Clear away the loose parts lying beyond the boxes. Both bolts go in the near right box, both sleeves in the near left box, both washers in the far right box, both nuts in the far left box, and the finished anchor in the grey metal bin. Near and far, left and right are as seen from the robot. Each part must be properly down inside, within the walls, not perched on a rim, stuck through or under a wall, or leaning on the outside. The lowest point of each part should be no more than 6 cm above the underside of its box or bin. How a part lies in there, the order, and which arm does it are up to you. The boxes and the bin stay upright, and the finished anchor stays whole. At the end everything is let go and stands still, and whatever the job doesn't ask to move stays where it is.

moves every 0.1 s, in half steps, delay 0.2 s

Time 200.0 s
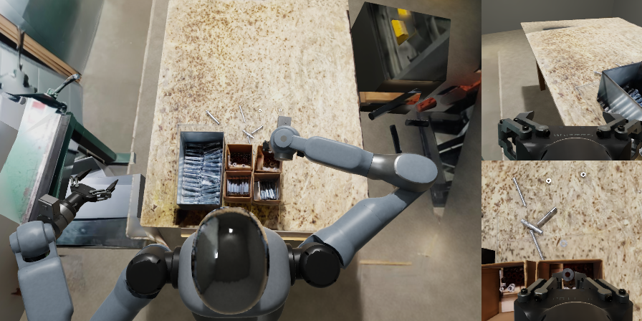C571 R531783352495596527599508488019e616691299 L383749320530556577593500463104e389722178

R490584497500498502504
R497564510e493536509
R498554506500500502490e493530509
R495536508
R496526506500500500504
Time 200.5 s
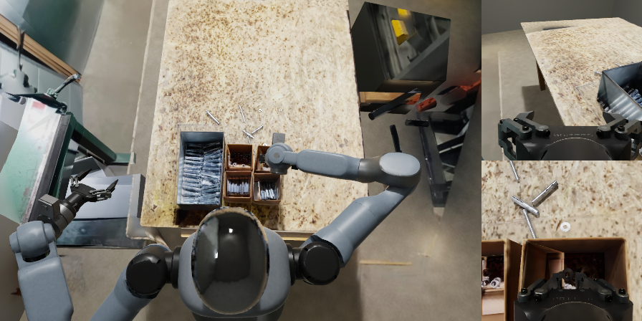C571 R529804350493596528599510490019e614700303 L383749320530556577593500463104e389722178

R496514506502500500514
R496504504502500502508
R496498502500500502505
R498496504e498490504
R498496504e498490504
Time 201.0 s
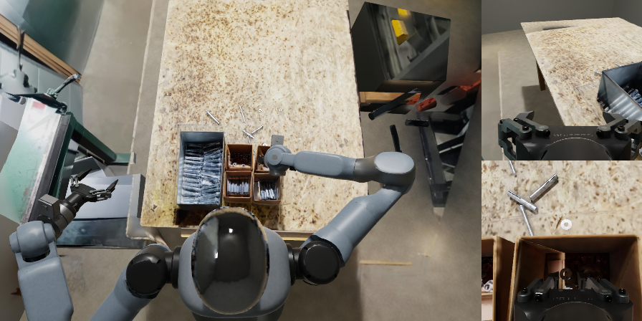C571 R529810350493596528599510490027e612703304 L383749320530556577593500463104e389722178

R496494506
R496496504
R496498502
hold
hold
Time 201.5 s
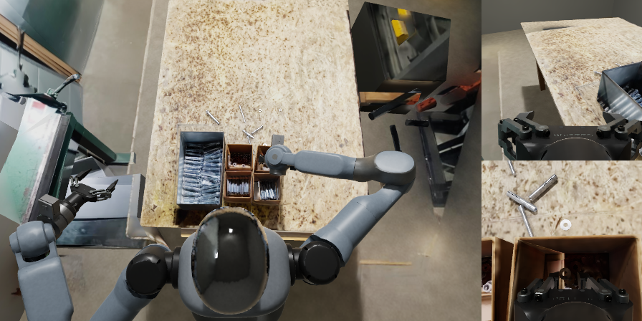C571 R529810351493596528599510490027e612702304 L383749320530556577593500463104e389722178

hold
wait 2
R500480500
R502460500
R502418504498498498500
R500388504496496496500
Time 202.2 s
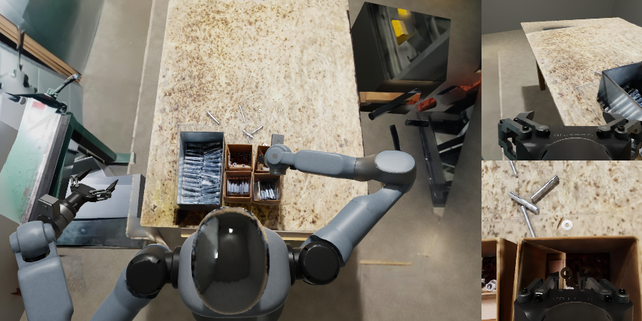C571 R529807350493596527599510490027e612700304 L383749320530556577593500463104e389722178

R498378526496492496505
R500390536492492495505
R506428562494494494500
R505464578494494494500e480544527
R511512579489496493500
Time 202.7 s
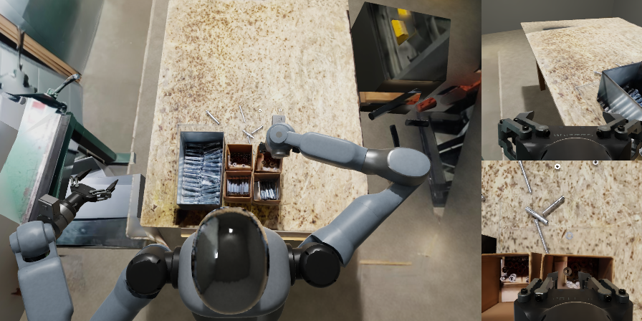C571 R529782354495598520600506495031e612691304 L383749320530556577593500463104e389722178

R503544580488496497500
R508574556490496495500
R510594531492496495500e464514530
R508598505492498497500e473514520
R510584503
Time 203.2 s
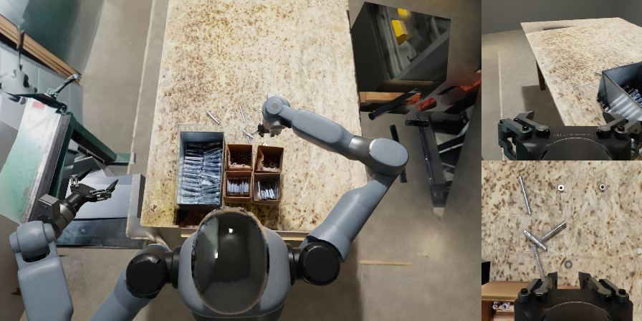C571 R529789371499599512600501502031e604699313 L383749320530556577593500463104e389722178

R504560500
R502548494
R502522498
R502510498
Re498492502
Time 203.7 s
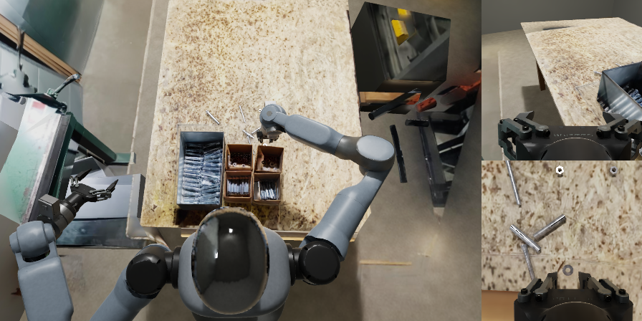C571 R530806372500600510600500502031e600703316 L383749320530556577593500463104e389722178

Re498492502
hold
hold
hold
hold
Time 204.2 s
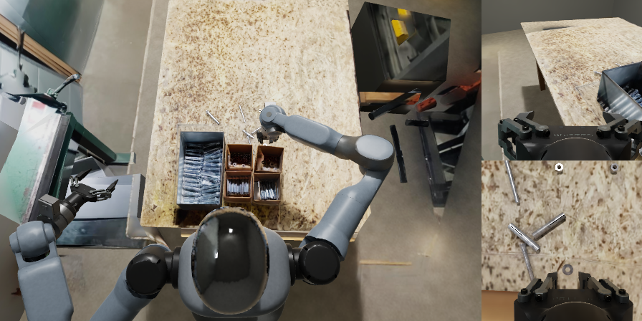C571 R530806372500600509600500502031e599703316 L383749320530556577593500463104e389722178

hold
R502512500
R504522500
R502530498
R500532498
R498524498
R500516496e492488507
R498510498e492484507
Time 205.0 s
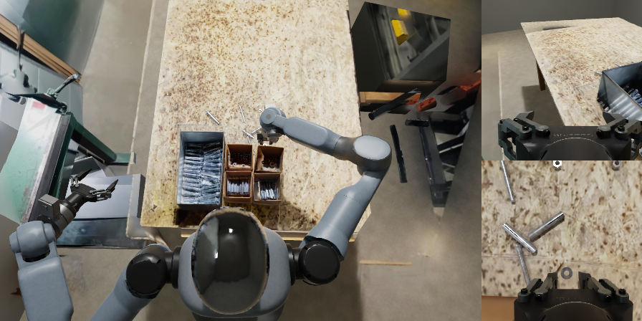C571 R530812372500600510600500502031e599705316 L383749320530556577593500463104e389722178

R500506502
R498506502
R500504500
R500506498500500500480
R500506498500500500480
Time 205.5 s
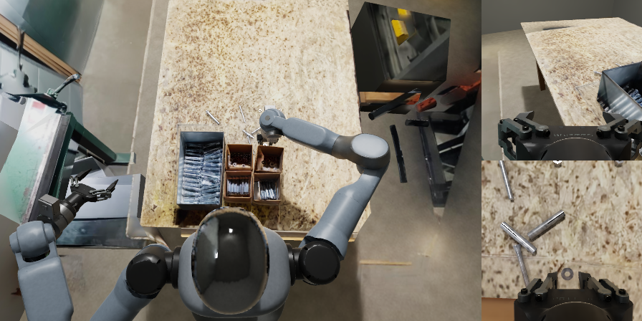C571 R530813372500600510600500502031e597703317 L383749320530556577593500463104e389722178

R502506496500498500486e496490504
R502504496500498500493e496490504
R502504496500500498493
R502504496498500498493
R502504496
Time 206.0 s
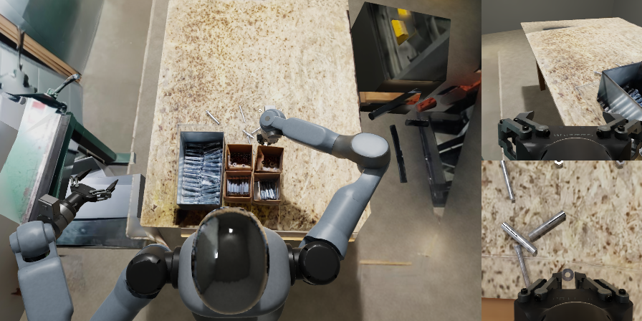C571 R530814372500599510600500502019e597702317 L383749320530556577593500463104e389722178

R502504498
R502504496
R502504496
R502504496
R502486500
R502468502
R499424510504502502490
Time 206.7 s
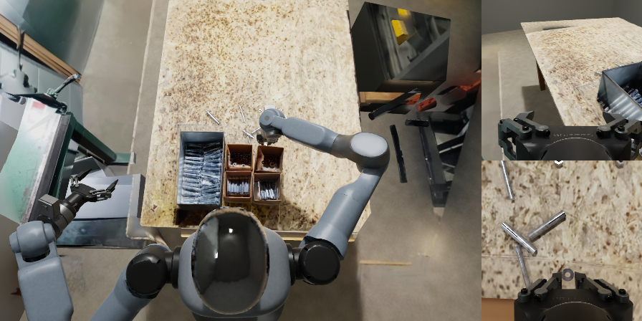C571 R530813372500600509600500502019e597701317 L383749320530556577593500463104e389722178

R497390514506504504490
R494370504508504505504
R495370490510504505500
R496392464512504505490
R492416440510504505490
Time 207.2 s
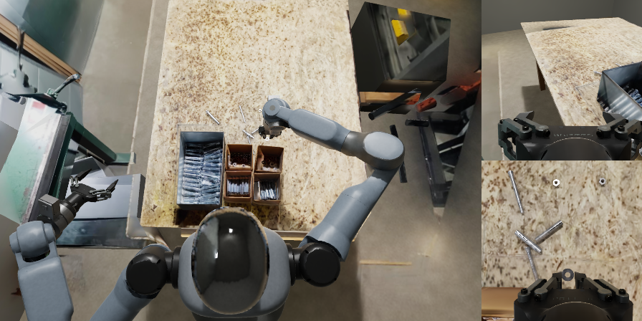C571 R531791372499599512600501499019e602693313 L383749320530556577593500463104e389722178

R490458410509504507504
R487486401509504509500e547498449
R490522414506502506490e532488462
R494546438508502503490
R495582460506504504504
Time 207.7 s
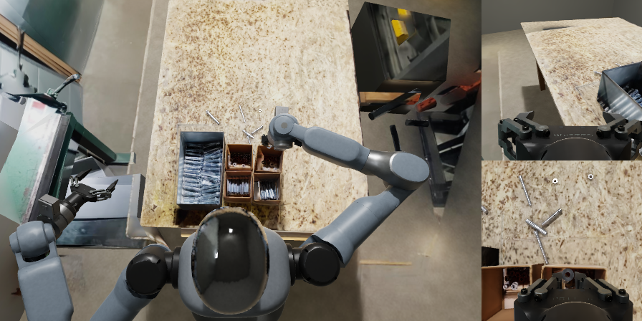C571 R530778356495597522600507493019e614697302 L383749320530556577593500463104e389722178

R492604474504502504500
R495596488502502504490
R496580494500502502490e489514515
R498560504500502500504e485500519
R499548508
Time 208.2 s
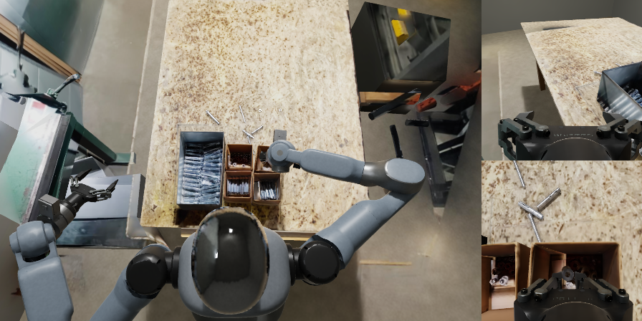C571 R529798349493596528599510490019e616704299 L383749320530556577593500463104e389722178

R499532510502500500490
R498528502
R498516500500500500514e491486511
R498508500500500502508e493478511
R500498506500500500505
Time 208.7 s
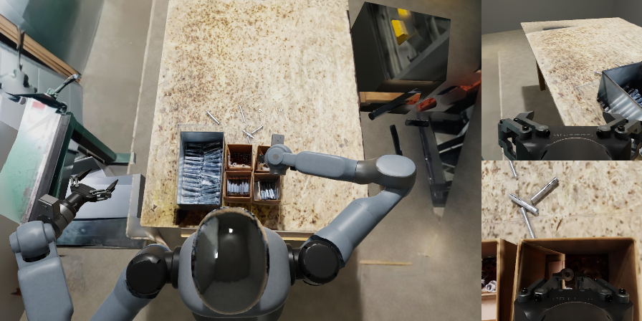C571 R529809350493596528599510490020e614705302 L383749320530556577593500463104e389722178

R500496504
R498496504
hold
hold
hold
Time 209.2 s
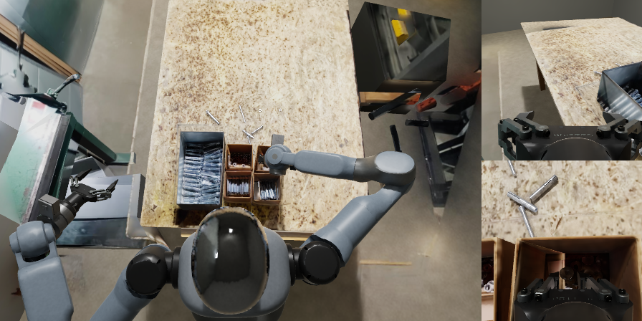C571 R529809351493596528599510490027e613702304 L383749320530556577593500463104e389722178

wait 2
R500480500
R500462500
R498422504
R500394504504498500500
R496382524506496500500
R494388534504494498500
R496420562506494498500
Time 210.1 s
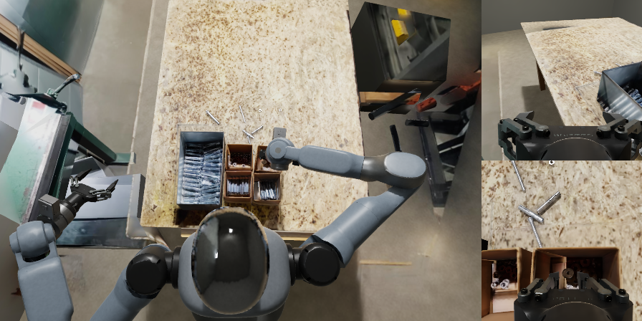C571 R529792351494596528599509490027e614696302 L383749320530556577593500463104e389722178

R495452580506496498500
R497494600504496496500
R494516623506496496500
R498538626504496496500e449530551
R502548624502496494500e445536550
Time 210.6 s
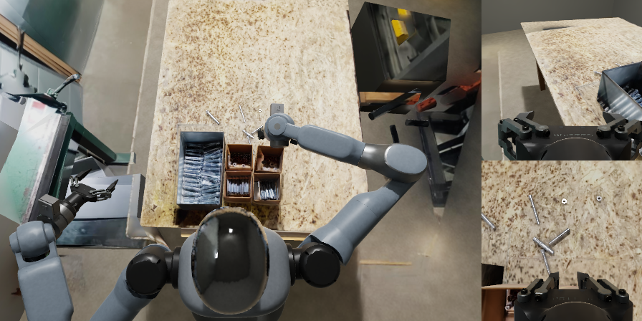C571 R527779370495595531600506497027e609690307 L383749320530556577593500463104e389722178

R500552622502496496500
R498554622504496496500
R505562610502498496500
R504570596502500496500
R509566574
